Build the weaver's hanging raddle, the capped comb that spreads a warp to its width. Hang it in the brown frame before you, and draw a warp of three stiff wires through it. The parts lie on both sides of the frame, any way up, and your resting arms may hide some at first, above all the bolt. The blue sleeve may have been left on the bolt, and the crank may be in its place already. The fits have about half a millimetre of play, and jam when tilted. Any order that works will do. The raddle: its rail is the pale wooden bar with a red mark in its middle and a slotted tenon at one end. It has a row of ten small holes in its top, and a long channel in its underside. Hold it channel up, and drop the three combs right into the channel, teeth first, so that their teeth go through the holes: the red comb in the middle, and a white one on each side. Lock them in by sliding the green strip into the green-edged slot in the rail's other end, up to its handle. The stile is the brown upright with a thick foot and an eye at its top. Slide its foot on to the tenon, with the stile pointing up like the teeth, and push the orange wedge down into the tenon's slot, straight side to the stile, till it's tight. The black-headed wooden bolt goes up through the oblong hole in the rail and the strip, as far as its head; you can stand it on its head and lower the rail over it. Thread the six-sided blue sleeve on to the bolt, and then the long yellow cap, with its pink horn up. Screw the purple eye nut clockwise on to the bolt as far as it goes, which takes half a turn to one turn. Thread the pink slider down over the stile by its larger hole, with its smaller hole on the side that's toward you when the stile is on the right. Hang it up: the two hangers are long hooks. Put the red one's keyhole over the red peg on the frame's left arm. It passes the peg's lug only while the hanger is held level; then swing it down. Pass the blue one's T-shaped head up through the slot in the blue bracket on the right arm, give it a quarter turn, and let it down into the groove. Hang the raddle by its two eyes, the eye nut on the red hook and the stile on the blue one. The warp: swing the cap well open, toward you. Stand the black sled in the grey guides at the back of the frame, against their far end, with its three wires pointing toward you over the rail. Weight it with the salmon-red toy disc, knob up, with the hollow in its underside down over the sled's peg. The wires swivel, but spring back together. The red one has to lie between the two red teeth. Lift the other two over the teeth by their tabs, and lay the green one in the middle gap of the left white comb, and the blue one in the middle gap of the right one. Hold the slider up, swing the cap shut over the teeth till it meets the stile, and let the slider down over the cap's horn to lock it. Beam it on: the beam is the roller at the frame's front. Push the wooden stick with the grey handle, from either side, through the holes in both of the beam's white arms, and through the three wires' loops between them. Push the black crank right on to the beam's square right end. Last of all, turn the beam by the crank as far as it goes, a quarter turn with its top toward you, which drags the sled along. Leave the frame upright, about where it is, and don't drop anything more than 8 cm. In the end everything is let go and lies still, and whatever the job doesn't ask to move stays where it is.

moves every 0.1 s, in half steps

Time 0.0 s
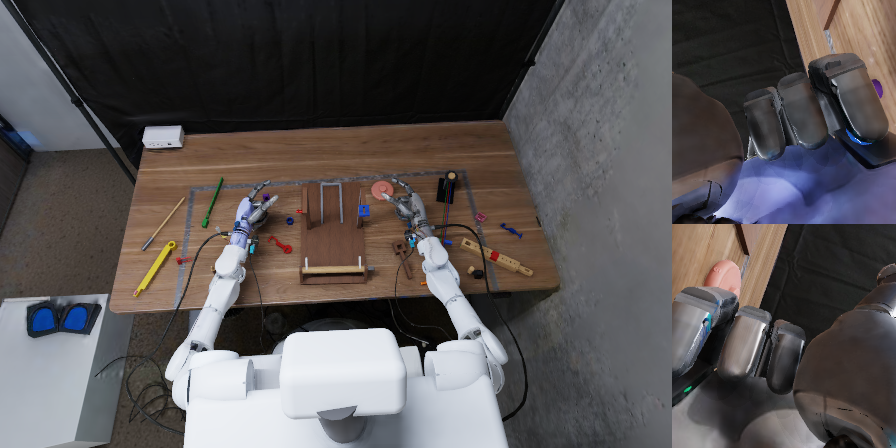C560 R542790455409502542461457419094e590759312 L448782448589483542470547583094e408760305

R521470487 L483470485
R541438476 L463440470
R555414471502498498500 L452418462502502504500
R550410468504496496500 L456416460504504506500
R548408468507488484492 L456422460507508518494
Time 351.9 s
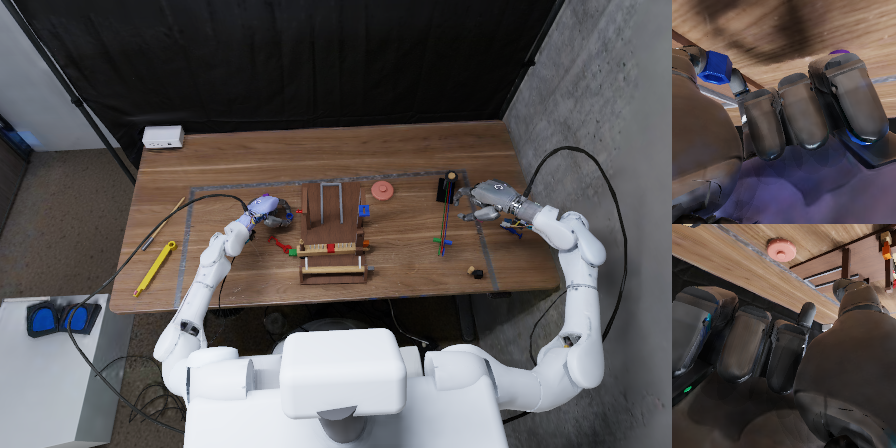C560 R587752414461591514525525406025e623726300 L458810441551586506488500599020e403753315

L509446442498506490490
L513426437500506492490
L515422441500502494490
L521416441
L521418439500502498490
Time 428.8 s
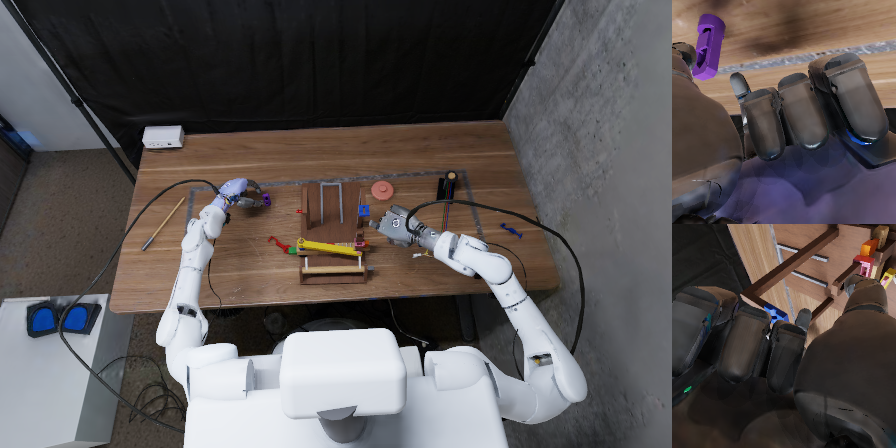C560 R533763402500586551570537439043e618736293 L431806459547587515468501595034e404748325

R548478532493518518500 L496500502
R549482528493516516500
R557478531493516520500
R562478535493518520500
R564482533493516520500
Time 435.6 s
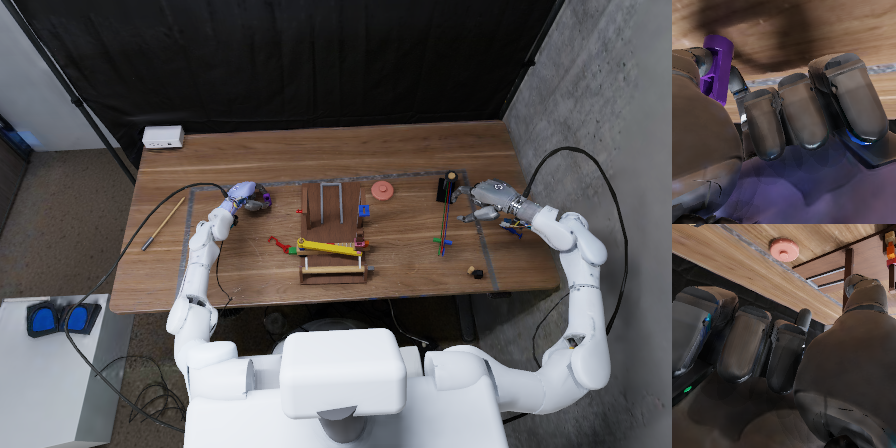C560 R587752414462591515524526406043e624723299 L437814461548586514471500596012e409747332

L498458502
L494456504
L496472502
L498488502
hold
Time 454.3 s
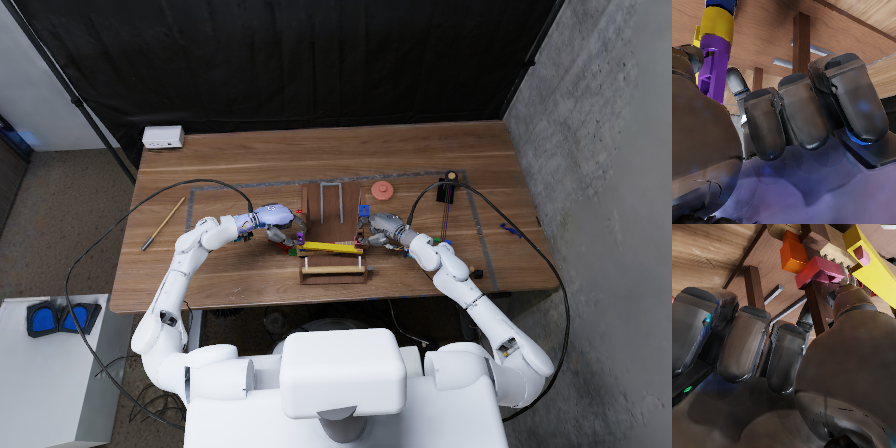C560 R517795414450586497506500400008e608748303 L468790411547586480546496588023e393743317

L445464529516486493500
L447460527527480489500
L458466506532482494500
L468466496534484500500
L485468483534486508500
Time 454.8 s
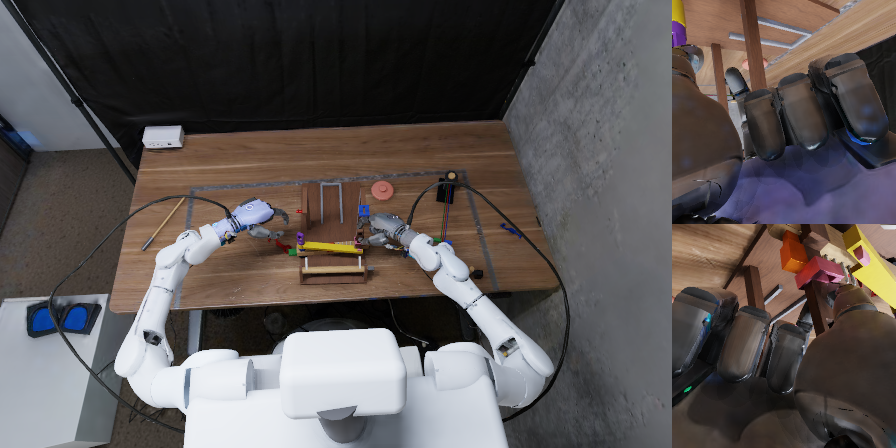C560 R517795414450586497506500400008e608748303 L457782415550586509533471590023e387742305

L495472476533488514500
L510476464531492520500
L516480463529494523500
L524484459525494527500
L528486459523494527500
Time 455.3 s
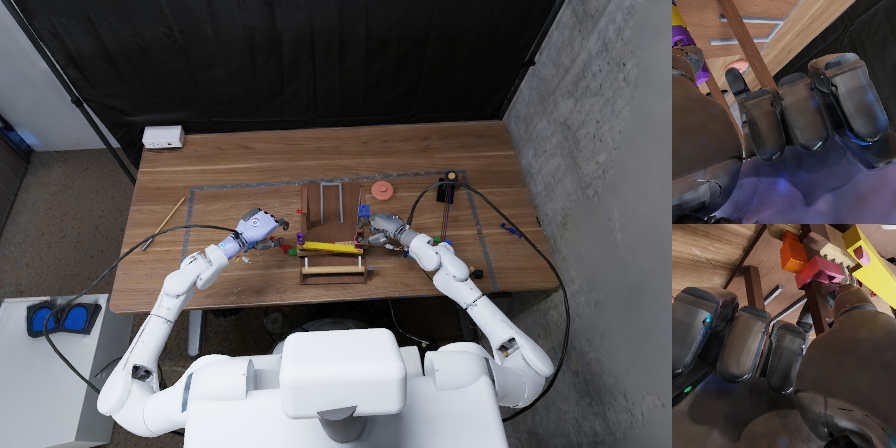C560 R517795414450586497506500400008e608748303 L458779408529589535534456583023e384741286

L532488460523496529500
L534492460521496531500
L538494462519496531500
L540496464517496529500
L542502464515496529500
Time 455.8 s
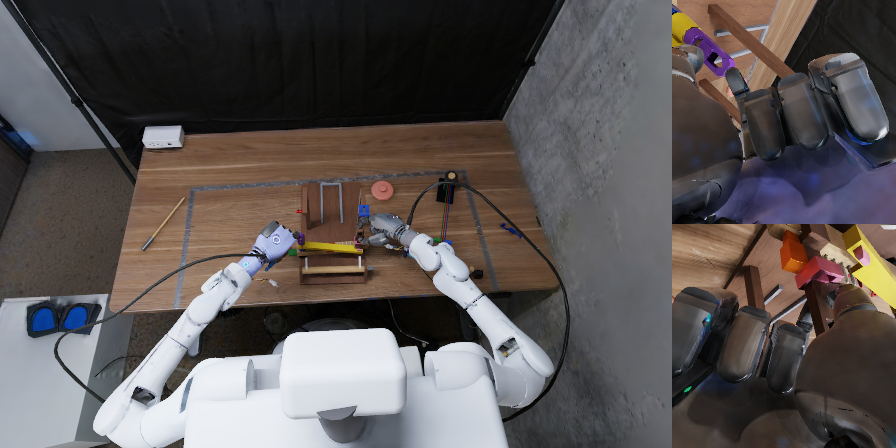C560 R517795414450586497506500400008e608748303 L464779400499585552544453577023e385742276

L544504464515496531500
L544506468513496531500
L546506470511496531500
L543506478508494532500
L545506482509494530500
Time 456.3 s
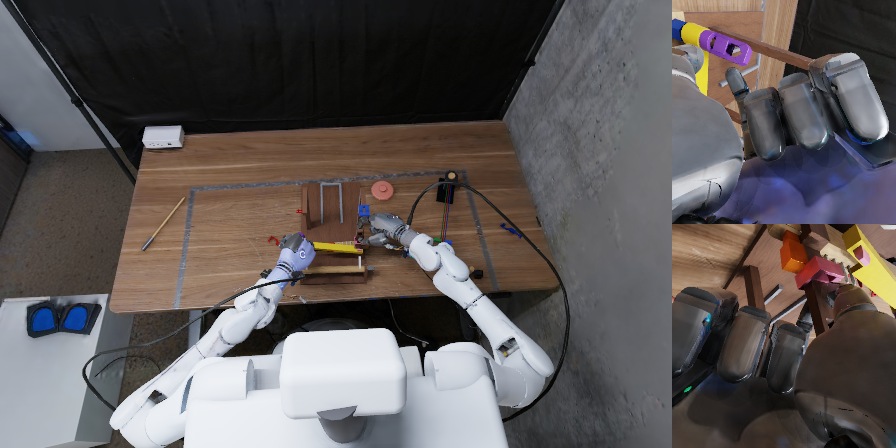C560 R517795414450586497506500400008e608748303 L470781395469574560553461575023e391749277

L545508486507496530500
L541514488504494532500
L536512498502492534500
L536514502500492534500
L529512511500490534500
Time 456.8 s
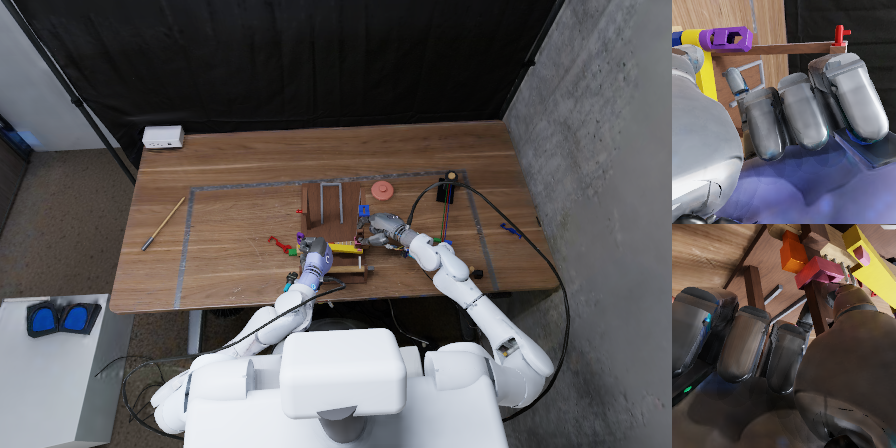C560 R517795414450586497506500400008e608748303 L476783395445558559556473578023e405760286

L527516515498488534500
L523514521496488532500
L517514523495490528500
L511508521497492522500e567518519
L507506516497494516500e560514503
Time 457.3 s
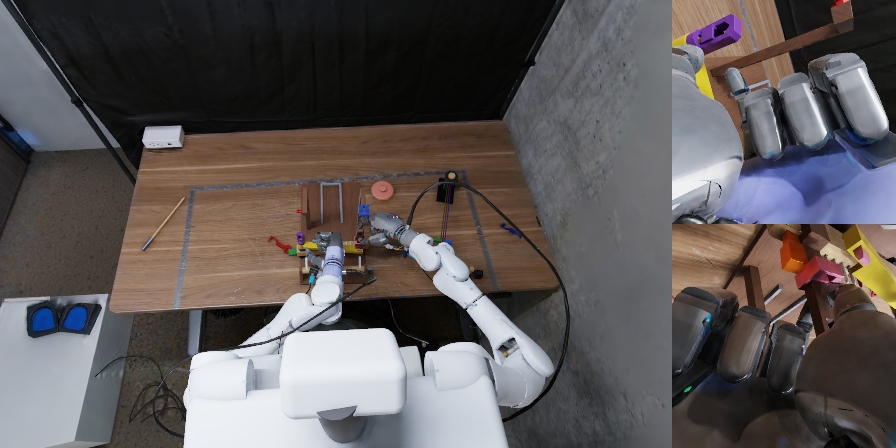C560 R517795414450586497506500400008e608748303 L480785401425541551552490585023e425768298

L504510510495494512500
L497506514497494512500
L501504516497494512500e548506500
L503504514497494512500e558508493
L502510510496494508500
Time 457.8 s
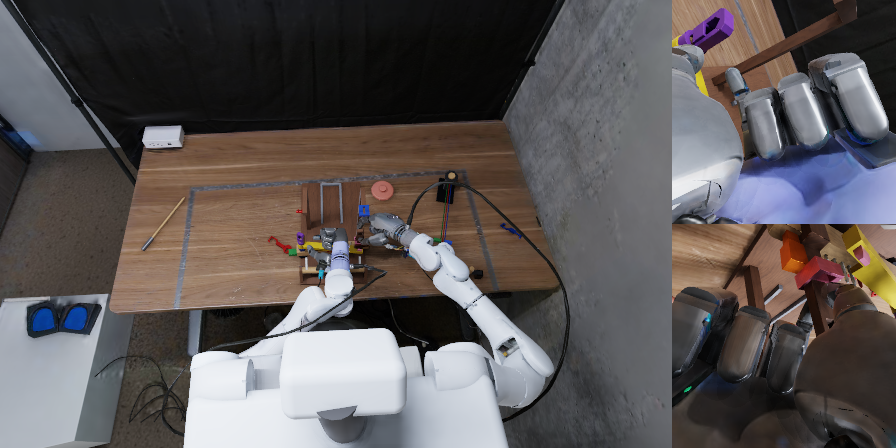C560 R517795414450586497506500400008e608748303 L480786404418534546548498587023e436769299

L498508506496496504500
hold
hold
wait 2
L486502507
L473508513502500502500
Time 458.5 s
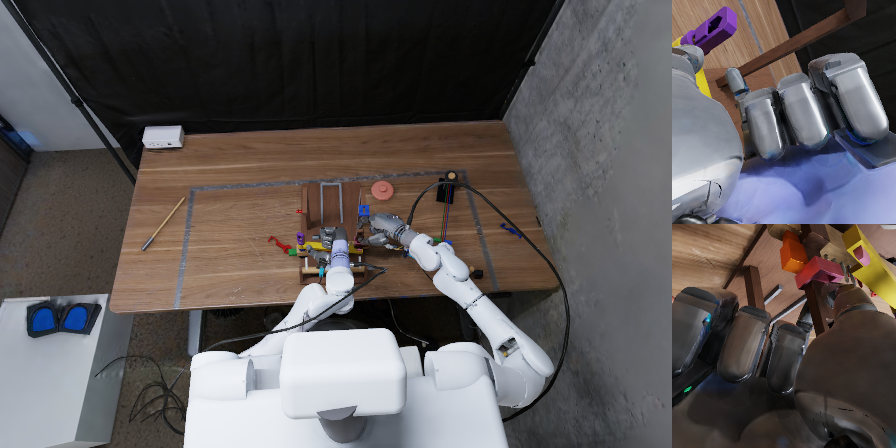C560 R517795414450586497506500400008e608748303 L478788406417534545547499588023e438769299

L475506511
L482504509e505504480
L481506511e507504476
L480510505
L482506505
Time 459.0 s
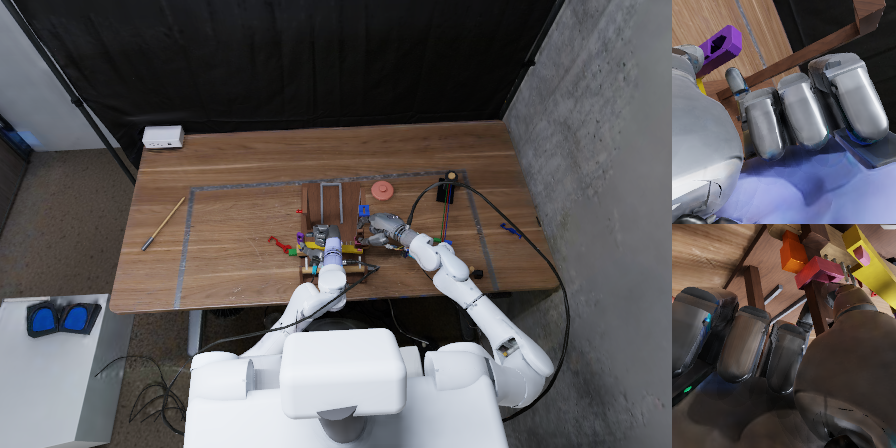C560 R517795414450586497506500400008e608748303 L473789408417533545547499588023e437770297

L488502503
L490504504
L490504504e503502486
L486504505e503502486
L492506502500502500495
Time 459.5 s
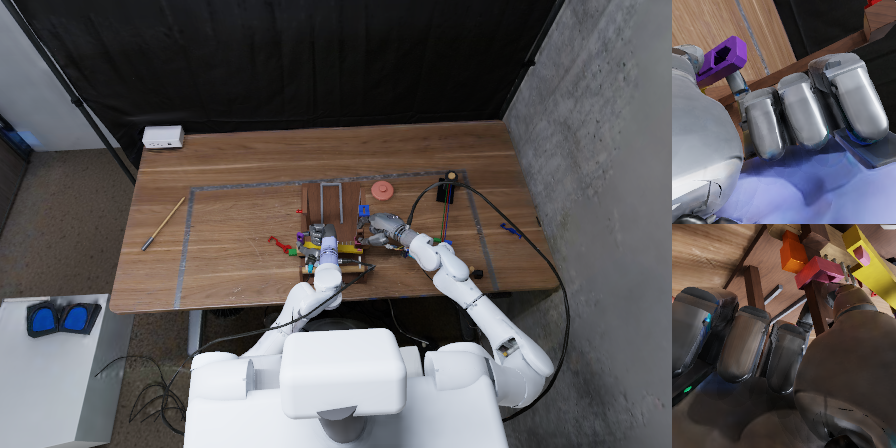C560 R517795414450586497506500400008e608748303 L471790410417533545548499588023e436770296

L496504500500502500495
L498504498
hold
hold
hold
L500502500500500500480
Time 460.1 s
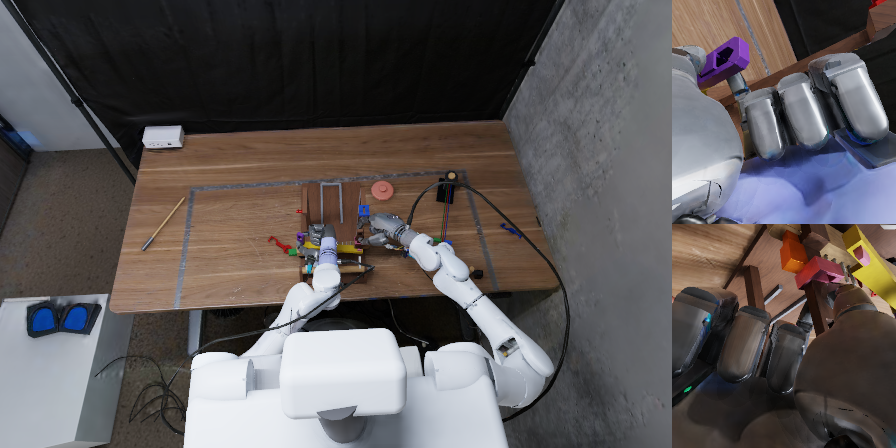C560 R517795414450586497506500400008e608748303 L471790410417533546548499588016e435770296

L500500500500500500480
L500500500500500500490
L500500500500500500490
L500500500500500500490
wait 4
L500500500500514500490
L502500500500530500490
L500500498500536502490
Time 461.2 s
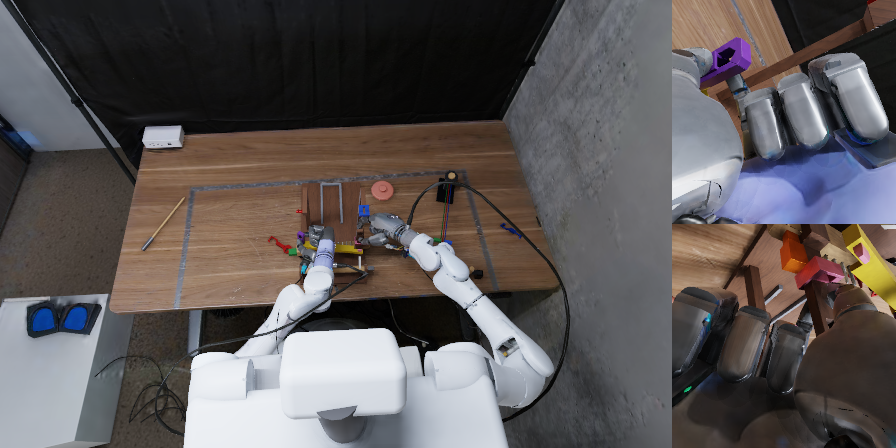C560 R517795414450586497506500400008e608748303 L471790410424532557560499580012e426768295

L500500496500538500490
L498500496500538500490
L498498498500536500490
L498500498500536500490
L498500498500536500490e412446502
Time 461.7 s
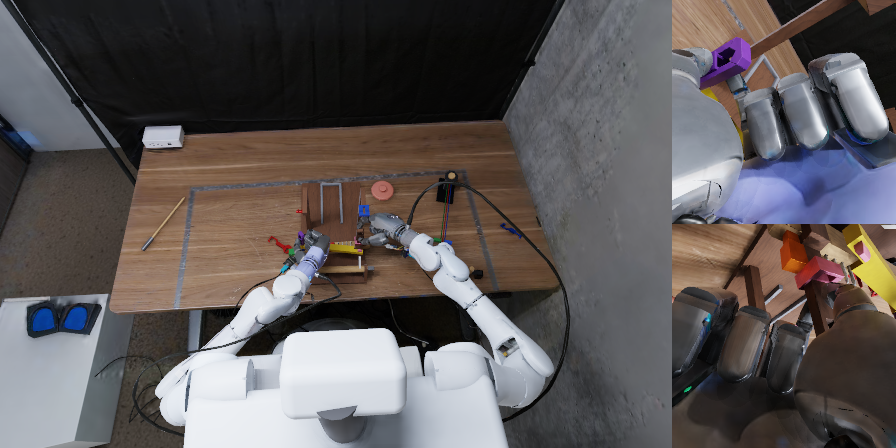C560 R517795414450586497506500400008e608748303 L471790410445532577581499558012e406761293

L498500498500536500490e416440504
L498500500500538502490
L498500500500538500490
L498500502500536500490
L496500502500536500490
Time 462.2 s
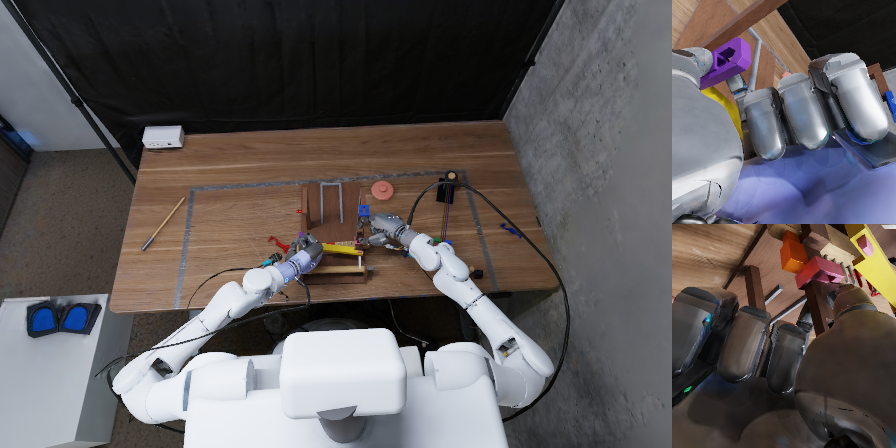C560 R517795414450586497506500400008e608748303 L471791409477533592597499524012e387745294

L498500502500536500490
L496502502500536500490
L496502502502536500490
L496502504502536500490
L496502504500536500490
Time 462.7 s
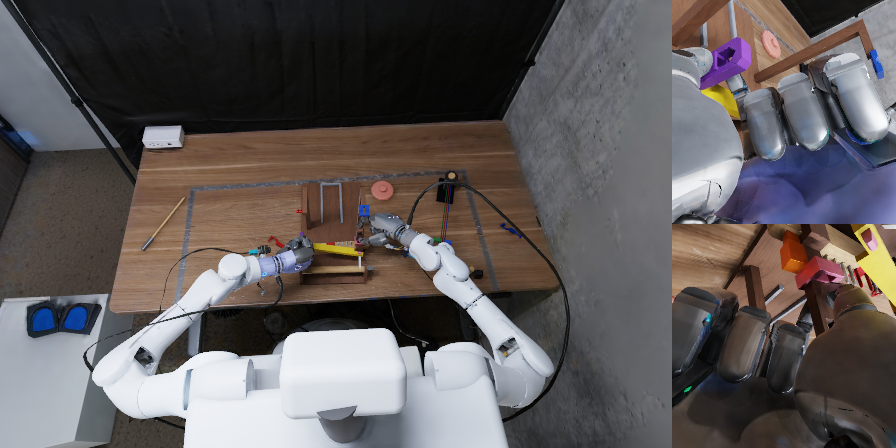C560 R517795414450586497506500400008e608748303 L471791409509532594600499491012e381736298

L496502504500536502490
L496502504500536502490
L496502504500530500490
L498502506500524500490
L500502506500512500490
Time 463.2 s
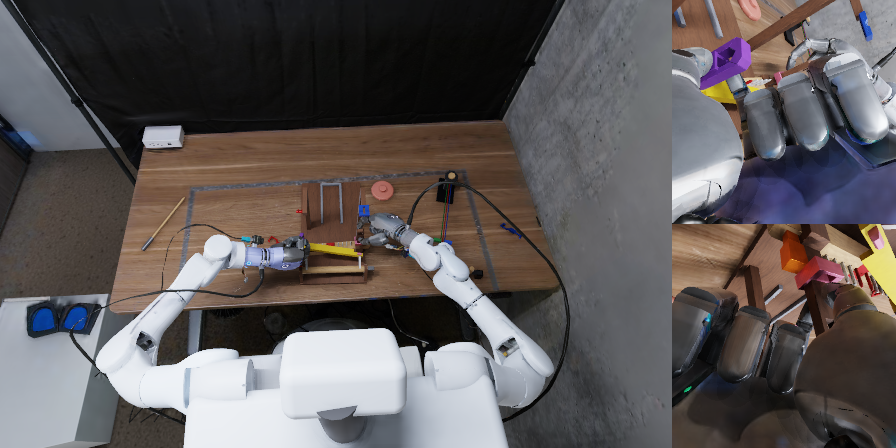C560 R517795414450586497506500400008e608748303 L470791409534533588593500464012e381734305

L500500504e498492510
Le496492506
hold
hold
hold
L500500500500500500514
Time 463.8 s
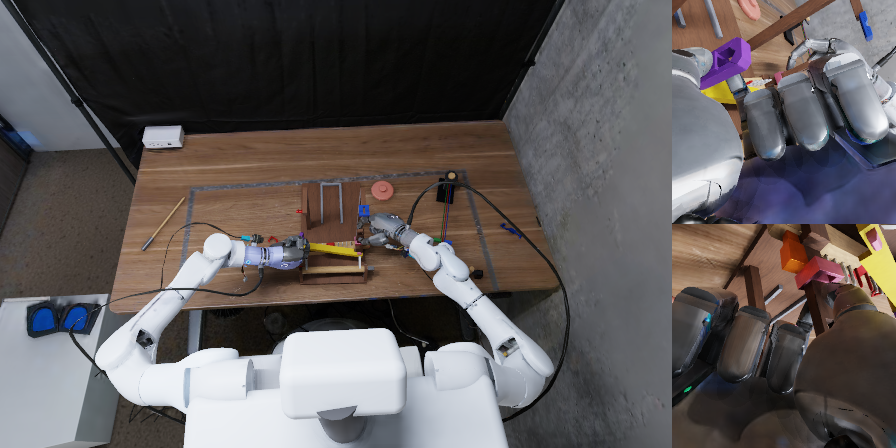C560 R517795414450586497506500400008e608748303 L470791410534533588593499464012e381734306

L500500500500500500508
hold
hold
hold
hold
L500498500500500500508
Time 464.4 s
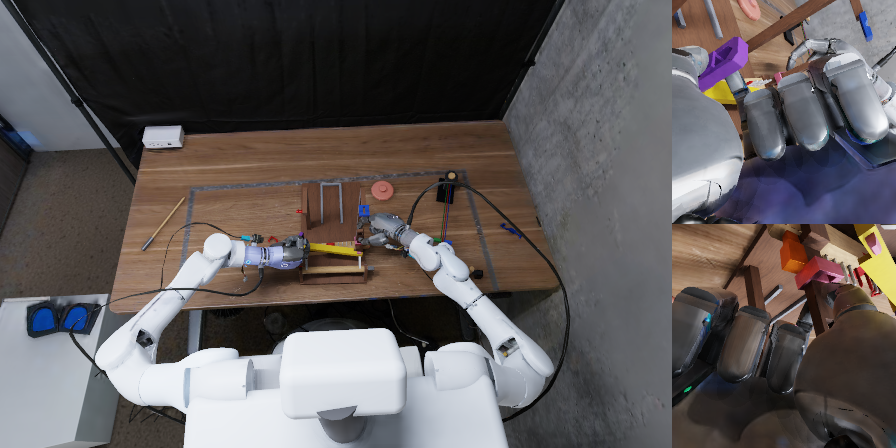C560 R517795414450586497506500400008e608748303 L470791410534532588593499464018e381733306

L498496500500500500508
L498496500500500500505
hold
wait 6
L495492478500498498500
L488486455
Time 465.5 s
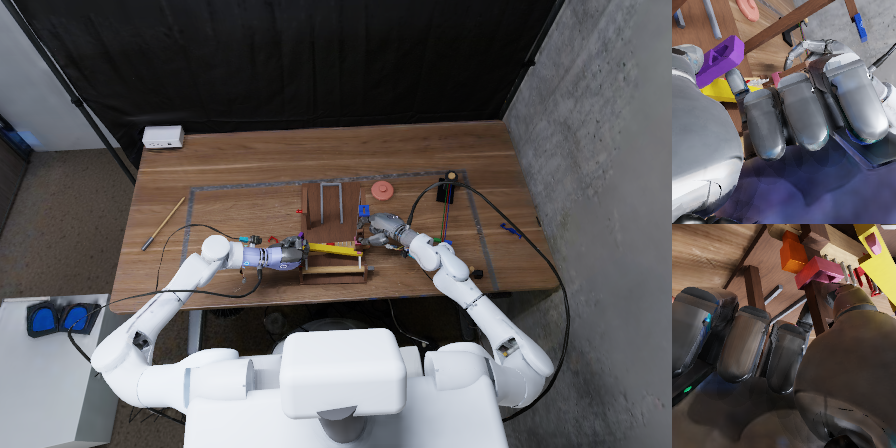C560 R517795414450586497506500400008e608748303 L470789408534532588594499465023e380732304

L501488446504486494500
L515490449509472488500
L521494443507470486500
L519496445505470486500
L514498453501468486506e501504446
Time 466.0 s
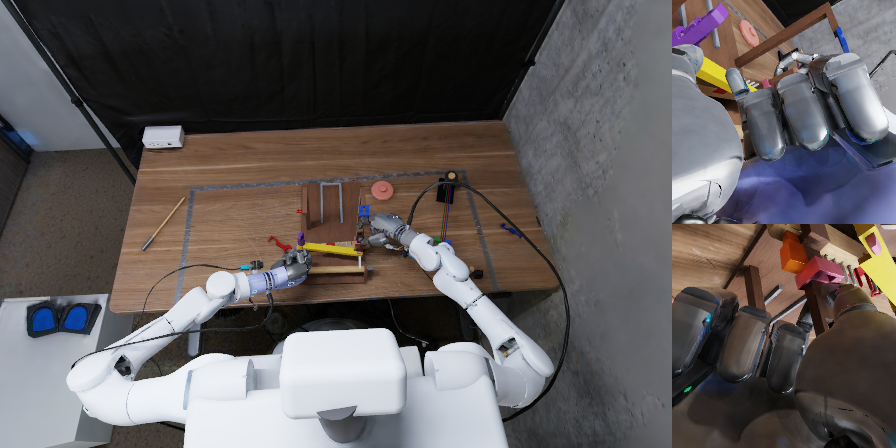C560 R517795414450586497506500400008e608748303 L470787396512525596599491490025e375724290

L512500457499468486506e507518444
L508498468497466488505
L505498474494466490500
L507500482490466492500
L507502488488466491500e530552463
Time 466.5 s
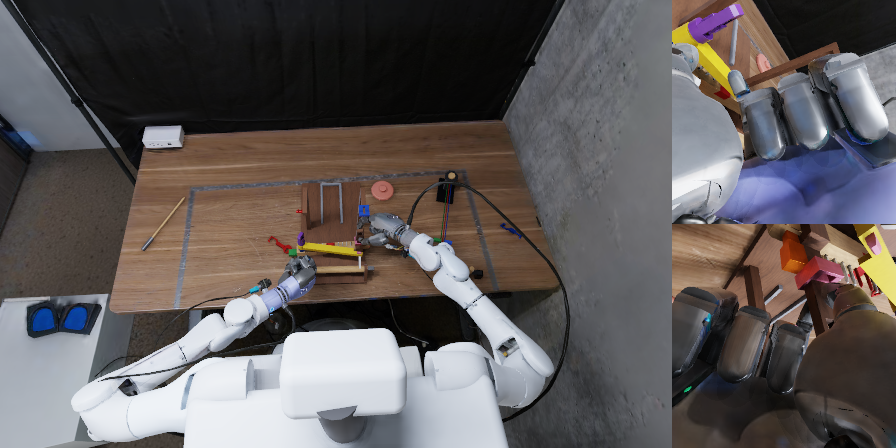C560 R517795414450586497506500400008e608748303 L470787390484530594596483522030e378731281

L508502494490468496505e537564472
L506500502490466498505
L512498511490466500500
L517498513490468502500
L519496517490468504500
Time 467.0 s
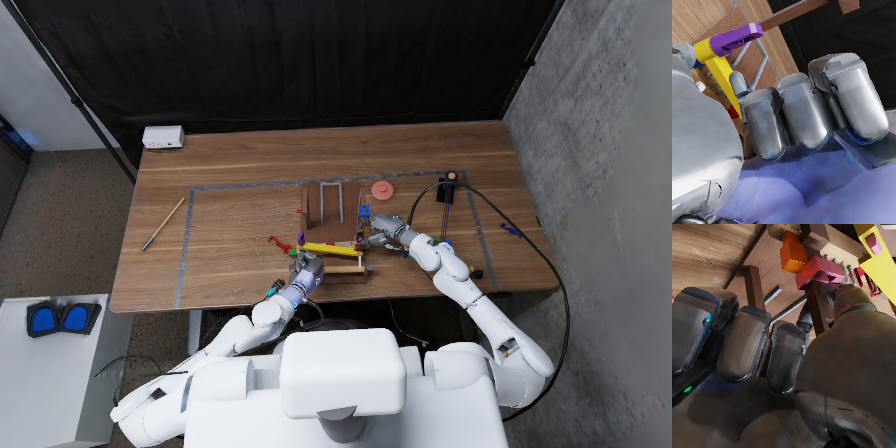C560 R517795414450586497506500400008e608748303 L471788393455537581584488553034e392750279

L521494521490468506500
L525494525492468508500
L525496527494468508500
L525498525496470508500
L523500523496474508500
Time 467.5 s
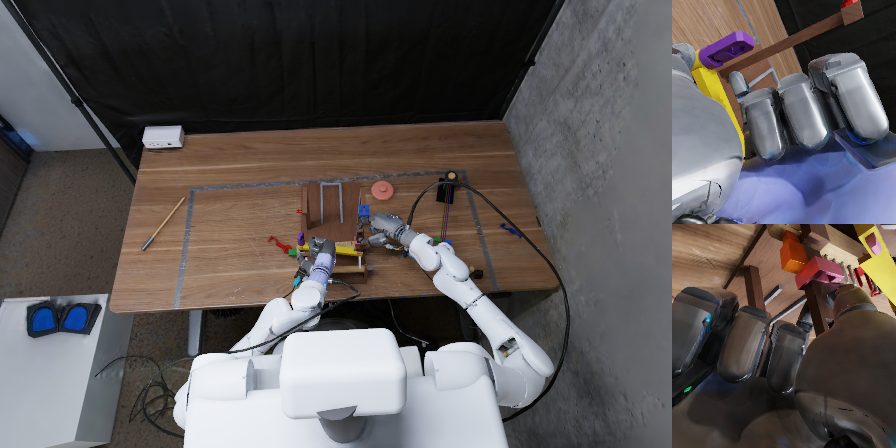C560 R517795414450586497506500400008e608748303 L474786399432538563567496574034e416766289

L521502519496480508500
L515502515498484506500
L513500513498488506500
L513500511498488506500
L513498513500488504500
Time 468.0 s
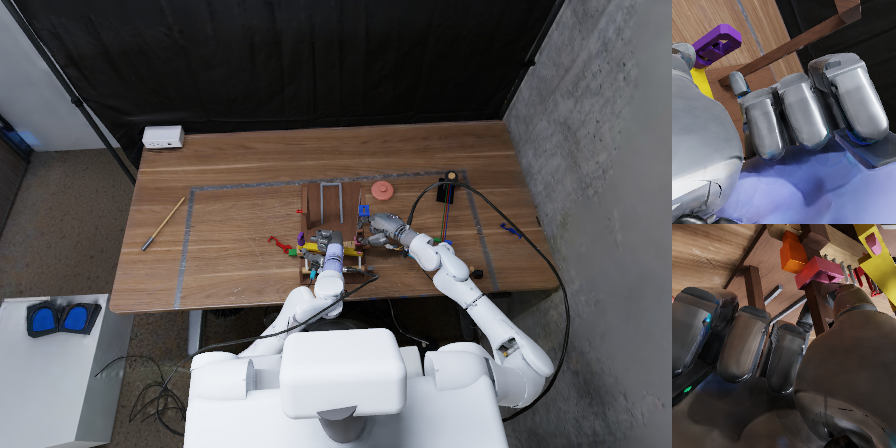C560 R517795414450586497506500400008e608748303 L477786403421535550554501584034e433769296

L513502513498488504500e560504501
L510502508498492504500e556504493
L506506500
L500506498
hold
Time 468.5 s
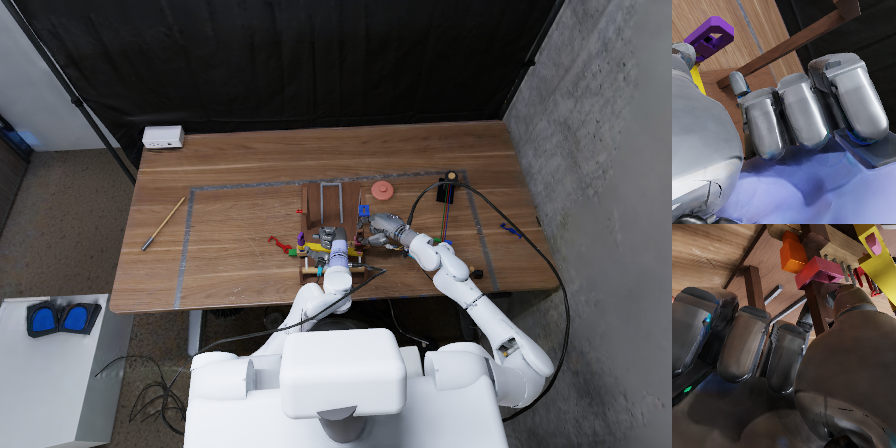C560 R517795414450586497506500400008e608748303 L479785405418534547550503586034e441770296

hold
L488508509500498500500
L475514515
L475512513500496500500
L479508511e506502492
L483510511500498500500e508502490
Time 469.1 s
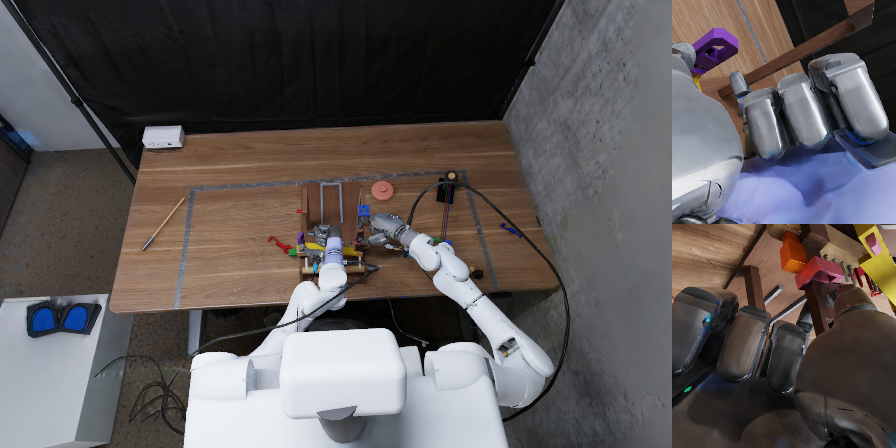C560 R517795414450586497506500400008e608748303 L474788408417533545549502587034e440770296

L482512509
L486510507500496500500
L490504506
L492506504
L490506506
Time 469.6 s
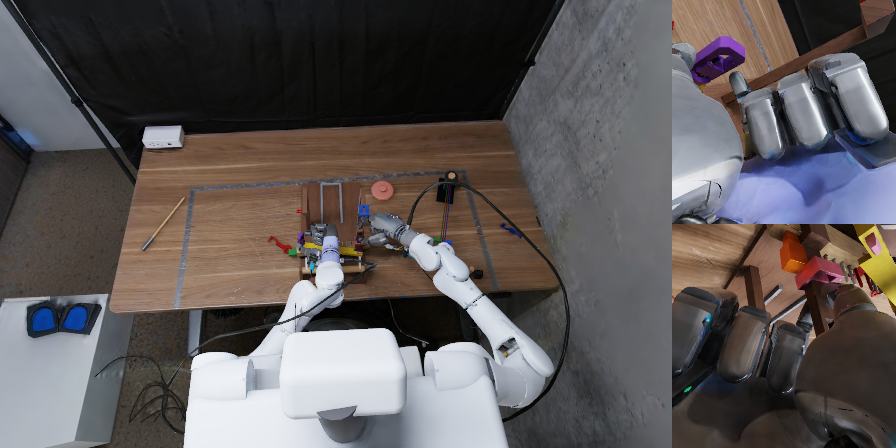C560 R517795414450586497506500400008e608748303 L472789409417534544547502588034e440770295

L486506507
L490504506
L496504504500498502494e508500496
L500506502500498502494e510500496
L502506498
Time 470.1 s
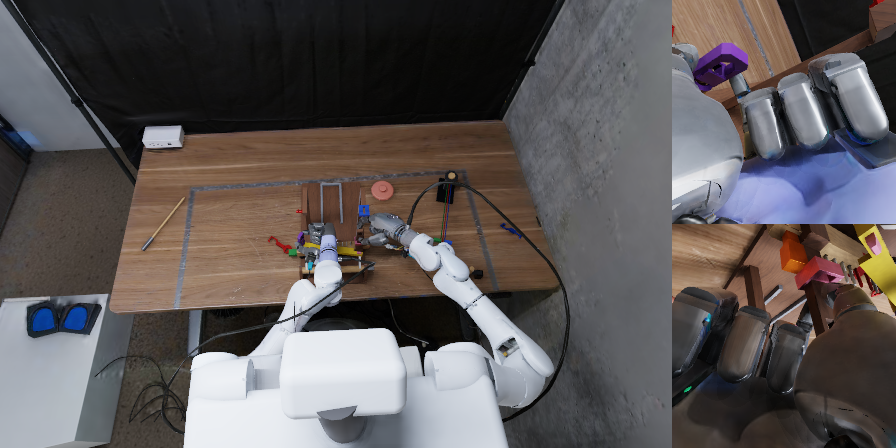C560 R517795414450586497506500400008e608748303 L470790410416533543547503588031e440770295

L500504498
hold
hold
L502500500500500498470
L502500500500500498470
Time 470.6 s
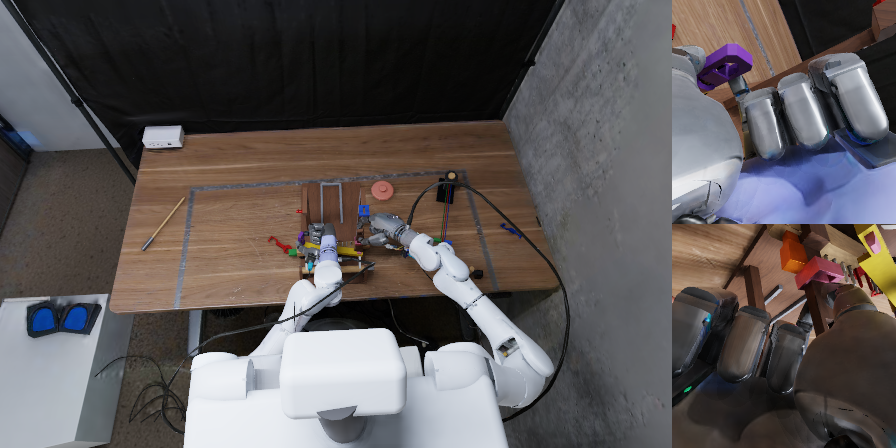C560 R517795414450586497506500400008e608748303 L470790410416533543547503588021e440770295

L500500500500500500481
L500500500500500500481
L502500500500500500481
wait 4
L500502500500516500490
L500502500500532500490
L498500498500536500490
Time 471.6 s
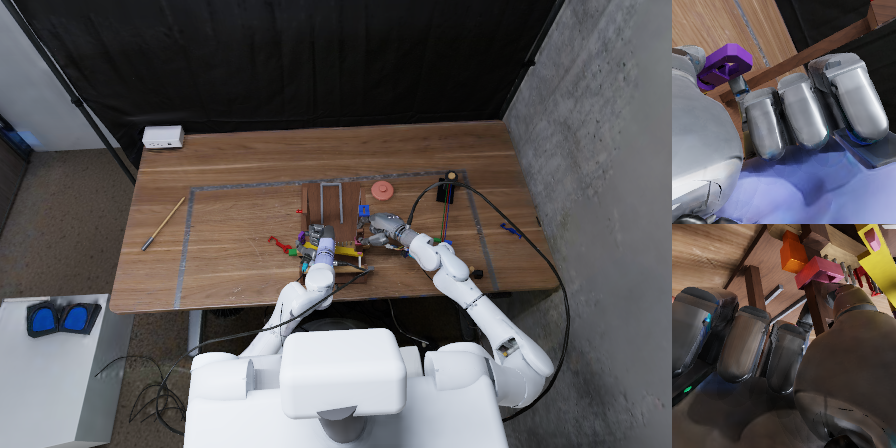C560 R517794414450586497506500400008e608748303 L470790411421533552556502583021e433770294

L496502498500536500490
L496502498500536500490
L496502498498536500490
L496502498498536502490
L496502498500536502490
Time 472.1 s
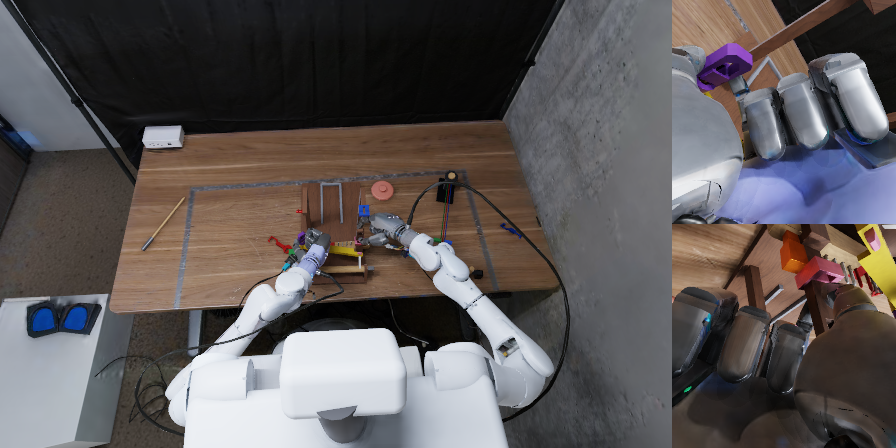C560 R517794414450586497506500400008e608748303 L471791411445533577582502557021e409762293

L496502498500536500490
L496502498500536500490e416442506
L496502498500536502490e421438510
L496502500500536502490
L496502500498534500490
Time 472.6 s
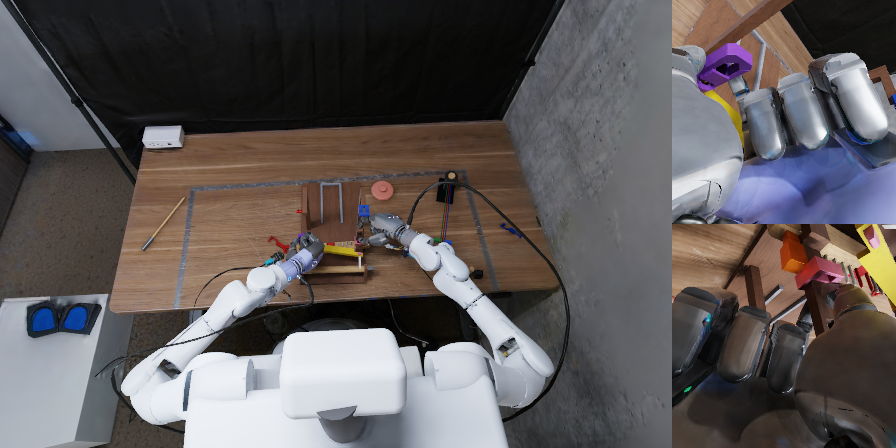C560 R517794414450586497506500400008e608748303 L471791410473533591596502528021e390748294

L494502500498534500490
L494502502500536502490
L494502502500536502490
L496502502500530500490
L496502502500524500490
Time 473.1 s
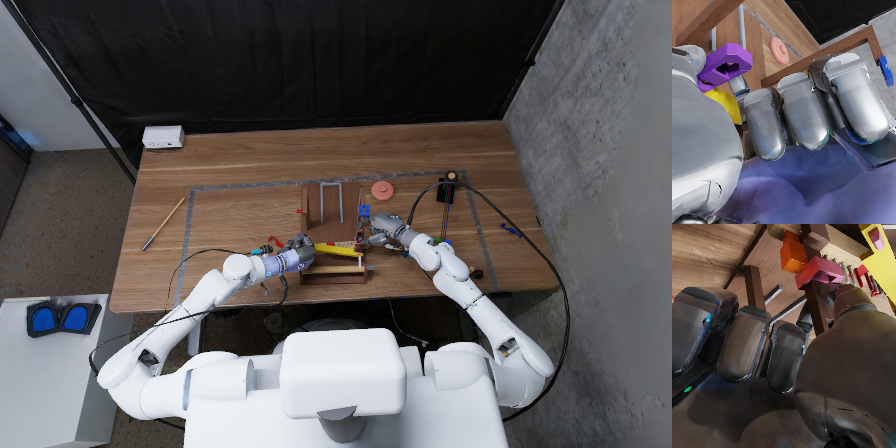C560 R517794414450586497506500400008e608748303 L470791410501533594600502498021e382738297

L496502500500514500490
L498502500
hold
hold
hold
L498502500500500502514
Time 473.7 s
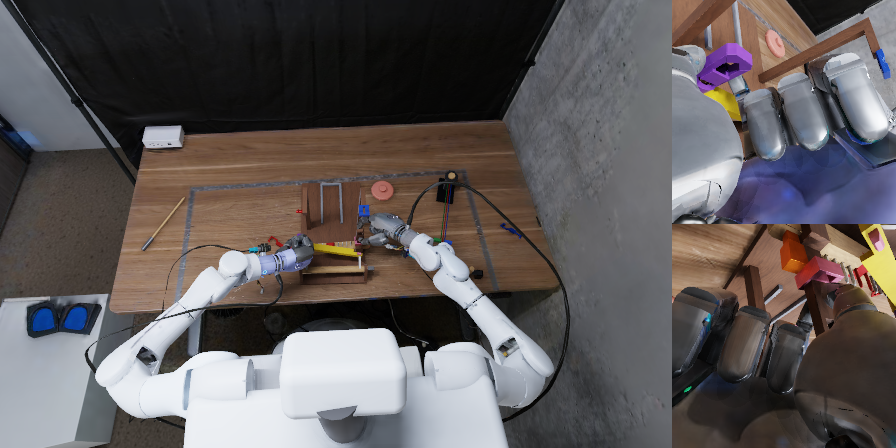C560 R517795414450586497506500400008e608748303 L470791410505533594600502494021e382737298

L498502500500500502508
L498502500500500500507
hold
hold
hold
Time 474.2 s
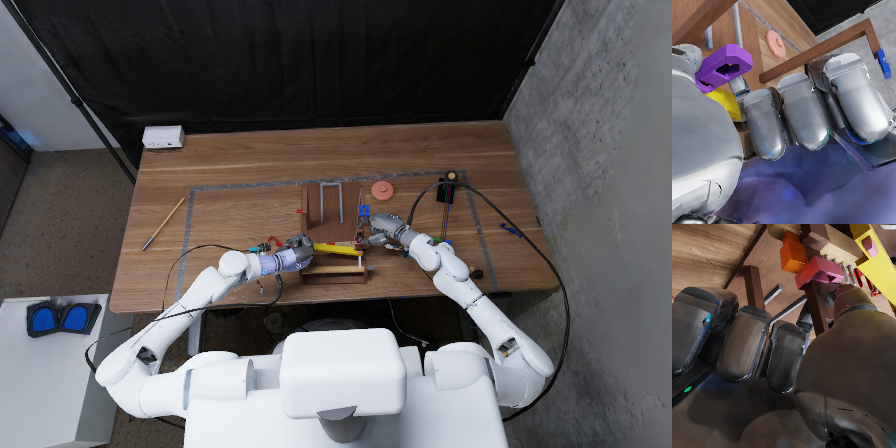C560 R517795414450586497506500400008e608748303 L470791410505533594600502494025e382737298

L500498498500500500508
L498494498500500500508
L500494498
L500496500
hold
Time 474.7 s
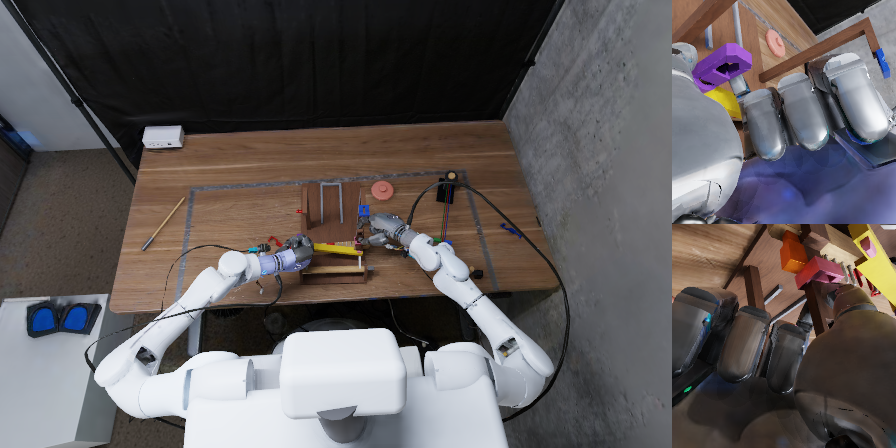C560 R517795414450586497506500400008e608748303 L470791410505533594600502494031e381737298

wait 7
R500500502500500500514
R500500502500500500508
hold
hold
hold
hold
R504502498500500500510
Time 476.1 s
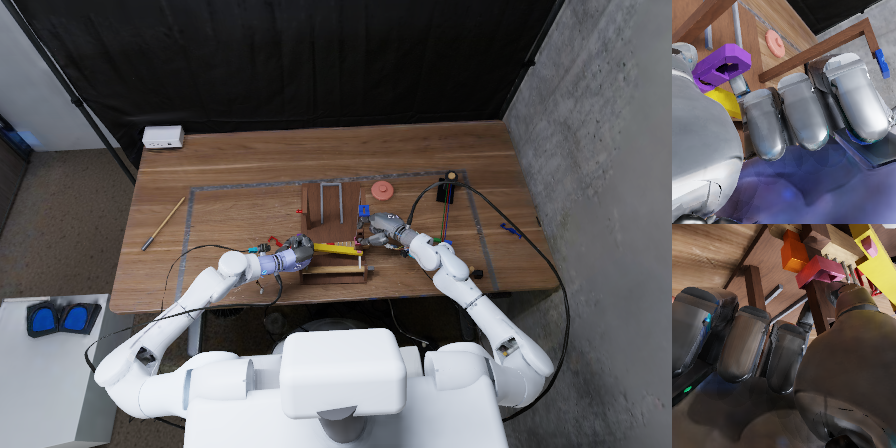C560 R517795414450586497506500400015e608748304 L470791410505533594600502494031e381737298

R508502498500500500510
R506502498500500500505
R506500502
R504498502
R504498502
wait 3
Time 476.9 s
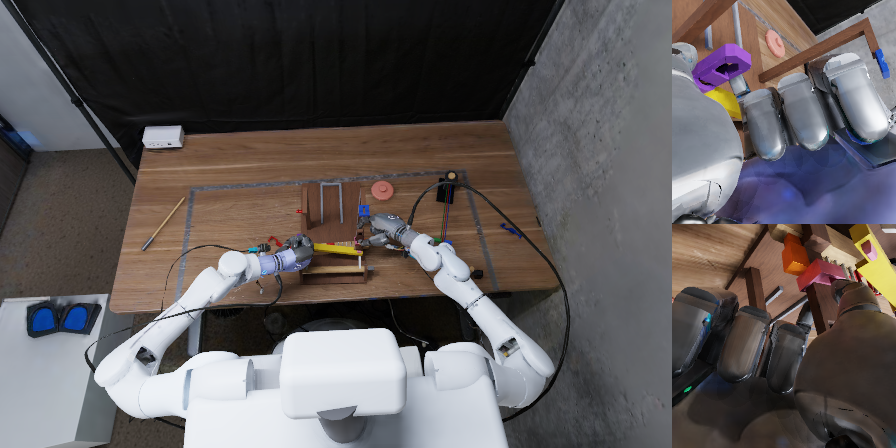C560 R518795414450586497506500400021e609747303 L470791410505533594600502494031e381736297

hold
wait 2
R510482500 L499494476498498500500
R520464501 L498490450496496498500
R540452508 L495496438490488492500
R552452509 L491502439485480487500
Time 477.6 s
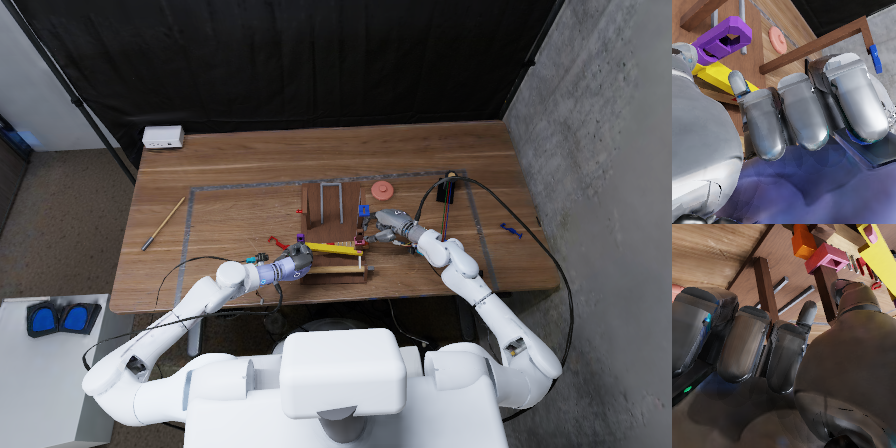C560 R523788414450586497506500400021e612744303 L469790401500538592600498501031e378732292

R542466508 L492502458488486491500
R544472508500498498500 L487500475490488494500
R556474507 L479502483486484491500
R573468518500498496500 L473504483487484489500e502500468
R547482512 L480502491492490494500e505510474
